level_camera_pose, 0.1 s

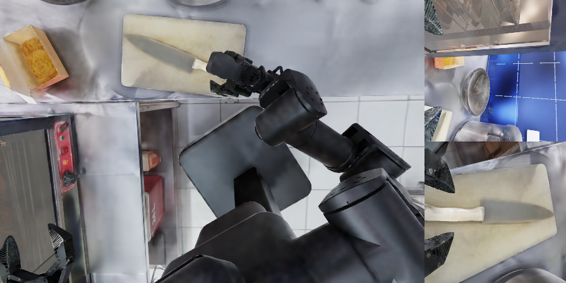R -37 769 81, -51 83 21, 37 -1 93, 59. L -426 479 -259, -31 26 91, 95 2 32, 95. Camera 868, -6 98 -17, 100 6 0
R491692270449583521537499593059 L394620185469526591595502532095

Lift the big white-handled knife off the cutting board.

R484701274448583521537500593052
